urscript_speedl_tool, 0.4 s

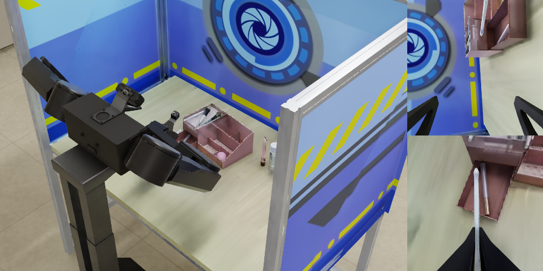R -141 1406 1702, 16 77 61, 85 21 -49, 5. L -273 1384 1819, 95 19 24, -17 98 -9, 97. Camera 1513, 0 63 78, 100 0 0

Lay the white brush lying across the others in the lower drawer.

speedl(in_tool([-0.008, 0.009, 0.036, -0.03, -0.21, 0.02]), a=5) # right
rq_move(255) # right
speedl(in_tool([0.000, 0.000, 0.000, 0.00, 0.00, 0.00]), a=5) # left
rq_move(7) # left
